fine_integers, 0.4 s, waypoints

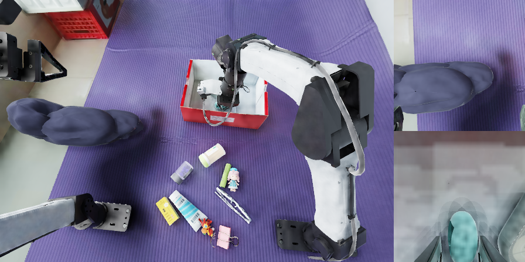R 401 -51 25, -1 13 -99, 100 4 0, 32. L 278 351 310, 48 -1 -88, -2 -100 0, 98. Camera 56 -5 560, 40 7 -92, 9 -100 -4
40058,-5069,2536,-21097,-21944,-1286,3200,27779,35057,31046,30382,-345,7724,9810

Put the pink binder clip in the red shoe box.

38811,-6646,13423,-21325,-20938,-1625,3244,27766,35060,31049,30383,-340,7722,9820
